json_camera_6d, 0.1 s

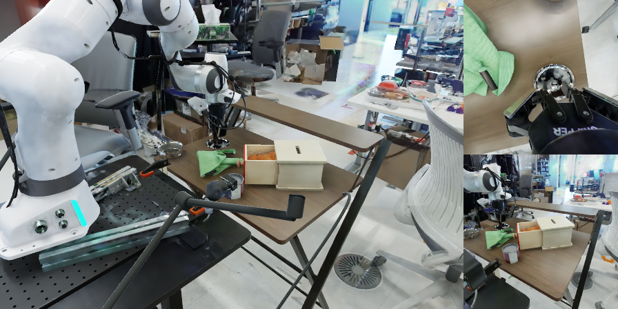R -58 -62 1341, 0 88 47, -44 -42 79, 40. Camera 600, 0 -88 -47
{"arm": {"position": [-0.058, -0.062, 1.341], "rotation": [-0.898, 0.206, -0.390, -0.440, -0.421, 0.793], "gripper": 0.040}}

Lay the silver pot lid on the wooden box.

{"arm": {"position": [-0.059, -0.061, 1.341], "rotation": [-0.898, 0.209, -0.387, -0.440, -0.424, 0.792], "gripper": 0.040}}
